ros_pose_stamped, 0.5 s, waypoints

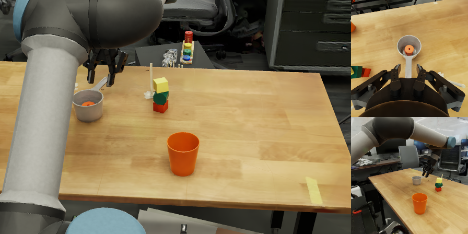R 696 198 70, -49 11 -87, 21 98 0, 48. Camera -432 -143 757, 81 9 -58, 11 -99 0
pose: {position: {x: 0.6962, y: 0.1982, z: 0.0705}, orientation: {x: -0.104, y: -0.961, z: -0.029, w: 0.257}}
gripper: {position: 0.0483}

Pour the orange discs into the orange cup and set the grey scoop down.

pose: {position: {x: 0.6953, y: 0.1981, z: 0.0570}, orientation: {x: -0.103, y: -0.960, z: -0.029, w: 0.259}}
gripper: {position: 0.0484}
